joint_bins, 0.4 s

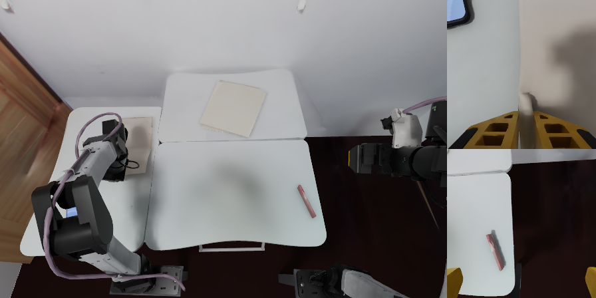R joints -12 76 97 -83 -5 -10, 274 -317 304, 48 -1 -88, 0 -100 1, 94. L joints 15 105 69 -48 -26 -77, 318 435 54, -1 45 -89, 100 5 2, 9. Camera 29 35 802, 47 2 -88, 3 -100 -1

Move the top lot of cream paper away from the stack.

128 128 128 128 128 128 255 136 131 123 140 129 135 0
